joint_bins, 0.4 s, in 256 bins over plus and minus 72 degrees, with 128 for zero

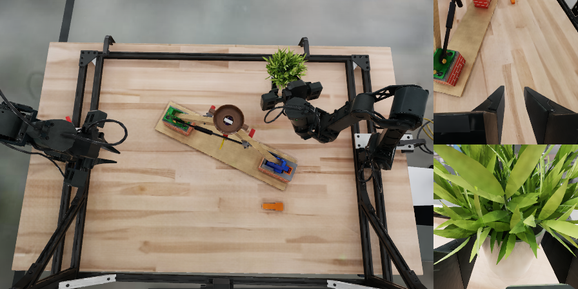R joints -19 111 24 64 54 18, 246 -192 75, 94 25 -22, 25 -97 0, 62. L joints -12 32 42 -58 0 1, -40 283 192, -13 -65 -75, -98 21 -1, 21. Camera -170 12 913, 23 1 -97, 2 -100 0

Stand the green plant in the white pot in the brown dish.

135 99 136 94 124 128 67 128 128 128 128 128 128 67
